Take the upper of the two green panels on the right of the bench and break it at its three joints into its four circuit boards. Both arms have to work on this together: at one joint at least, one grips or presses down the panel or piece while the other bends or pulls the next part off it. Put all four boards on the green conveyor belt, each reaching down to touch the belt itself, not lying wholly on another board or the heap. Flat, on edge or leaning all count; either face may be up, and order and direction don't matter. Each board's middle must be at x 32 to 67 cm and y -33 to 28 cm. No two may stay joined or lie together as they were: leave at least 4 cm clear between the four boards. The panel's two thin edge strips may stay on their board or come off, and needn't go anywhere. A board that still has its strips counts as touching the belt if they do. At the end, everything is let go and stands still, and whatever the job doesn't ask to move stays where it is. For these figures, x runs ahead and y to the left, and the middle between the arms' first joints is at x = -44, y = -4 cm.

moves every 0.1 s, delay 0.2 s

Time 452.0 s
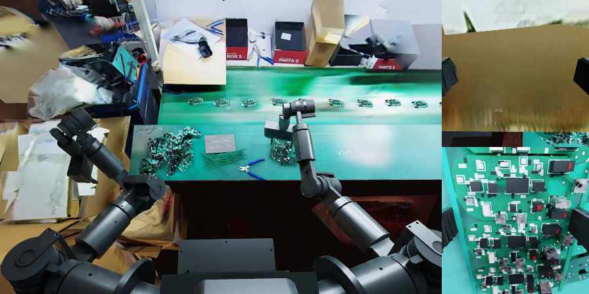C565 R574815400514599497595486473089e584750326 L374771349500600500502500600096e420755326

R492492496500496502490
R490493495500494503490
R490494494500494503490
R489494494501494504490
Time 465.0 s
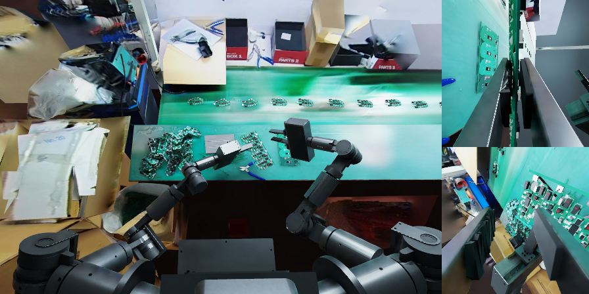C565 R551761387433556549526579445031e571766294 L533783384585524546525403504007e417784288

R503497498497514509500
R502498498497510507500e503510483
R501498498498507505500e513515489
R502501499499504502500
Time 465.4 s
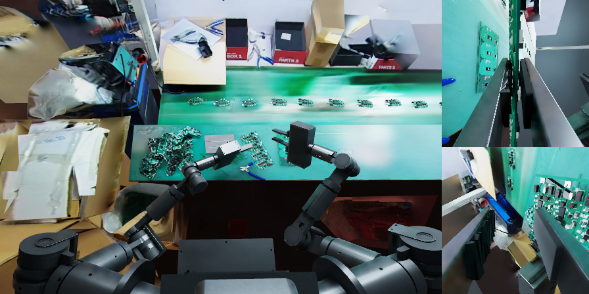C565 R553759386438549561501579438031e569769284 L533783384585524546525403504007e417784288

hold
hold
hold
hold
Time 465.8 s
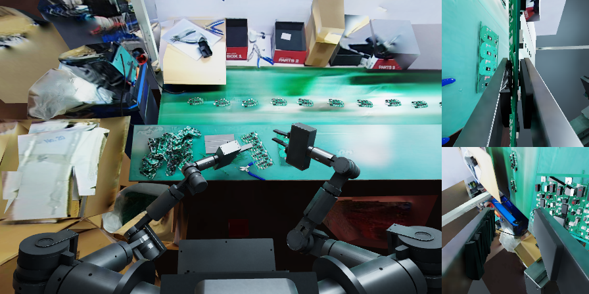C565 R554759386439548563496578437031e572773281 L533783384585524546525403504007e418784287

L499498503499496500494
L497496505497493501494
L495494506494490501494
L493491510493485500494e524495481
L494490510493484500494e524493484
L493491510493485501494
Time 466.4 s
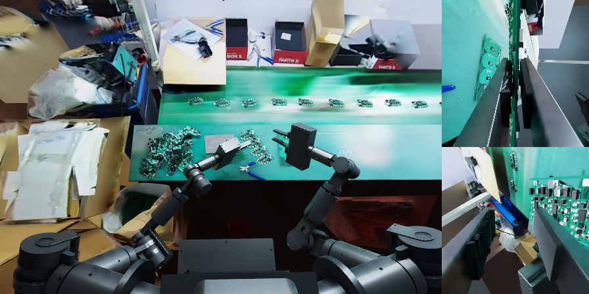C565 R554759386439548563496578437031e572773281 L530781387578528556525404513007e426782281

L493491510492485500494
L494490510492485500494
L494490510492485501494e509490511
L493490510492484501494e503491520
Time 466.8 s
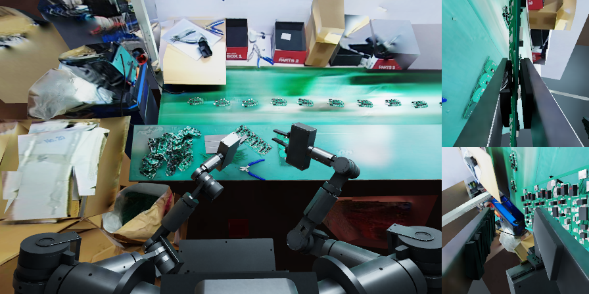C565 R554759386439548563496578437031e572772281 L526778392561536570521407530007e438778275

L492489511493484501494
L492489512494485501494
L493490511493485501494e505483529
L493489511493485501494e505479533
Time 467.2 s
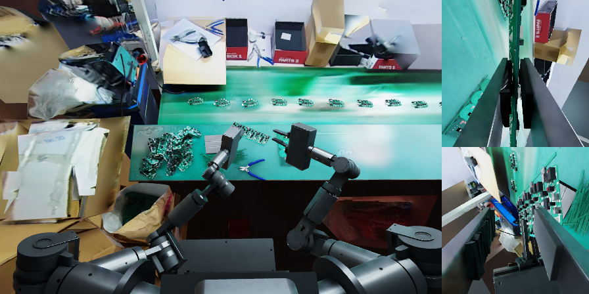C565 R554759386439548563496578437031e572772281 L523774397542546578512412546007e442772282

L493491510495488501494
L496492507497492500494
L499496503499497500494e499493511
L501498501e497499506
